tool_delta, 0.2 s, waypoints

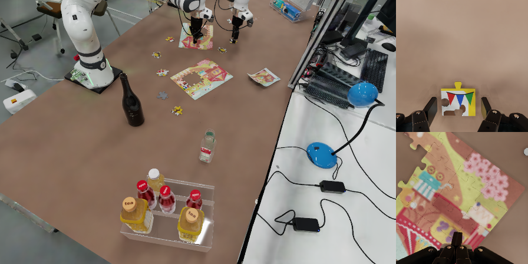R 32 838 1315, -1 100 2, 57 3 -82, 0. L 305 854 1391, 1 100 3, -3 3 -100, 66. Camera 873, 5 82 56, 100 -6 0

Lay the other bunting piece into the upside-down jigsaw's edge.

R501504507498499498500 L497498500498498501501
